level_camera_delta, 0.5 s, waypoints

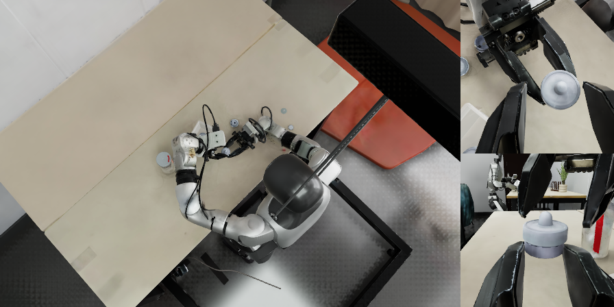R -5 1302 385, -76 -20 -62, -63 2 77, 26. L -18 1271 384, 70 71 11, 16 -1 -99, 39. Camera 1392, 0 96 28, 100 0 0

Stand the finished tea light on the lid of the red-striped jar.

R500500500500500500474 L503507494499500499501
